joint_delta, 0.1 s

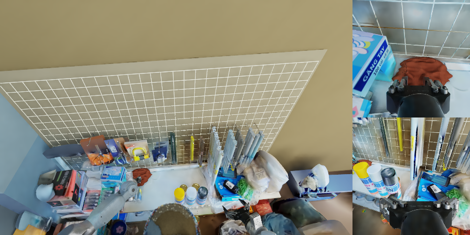R joints -110 77 72 137 17 -32 -39, 306 -323 198, 79 23 -56, 29 -96 1, 104. L joints 20 -42 32 -91 -91 22 -46, 595 270 30, 63 5 -77, 8 -100 0, 42. Camera -55 -17 1283, 70 -3 -71, -8 -100 -3

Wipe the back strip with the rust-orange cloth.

L500498500499500499499458
